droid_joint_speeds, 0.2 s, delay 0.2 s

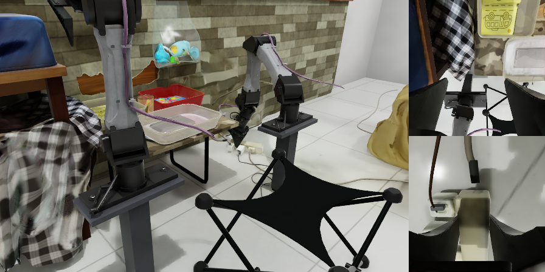R joints -27 152 66 11 -20 -50, 346 -449 29, 37 20 -91, 44 -90 -2, 42. L joints -15 87 110 -88 -6 -13, 274 250 571, 45 -1 -89, 0 -100 1, 87. Camera -537 582 655, 67 -62 -40, -67 -74 1

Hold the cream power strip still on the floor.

[0.01, -0.31, -0.18, -0.13, 0.01, 0.00, 1.00, -0.46, -0.12, -0.42, 0.37, 0.14, -0.59, 0.01]
